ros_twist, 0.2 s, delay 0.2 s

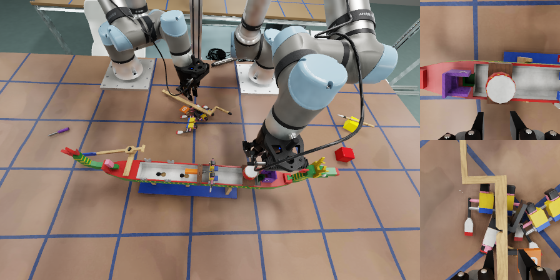R 247 -12 110, 8 18 -98, 79 -62 -4, 28. L 599 201 220, -1 0 -100, 1 -100 0, 30. Camera 816 17 706, -50 7 -86, 2 100 6

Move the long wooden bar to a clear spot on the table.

right_twist: {linear: {x: 0.005, y: 0.009, z: -0.056}, angular: {x: 0.03, y: 0.03, z: 0.00}}
right_gripper: {position: 0.028}
left_twist: {linear: {x: 0.000, y: 0.000, z: 0.000}, angular: {x: 0.00, y: 0.00, z: 0.00}}
left_gripper: {position: 0.030}
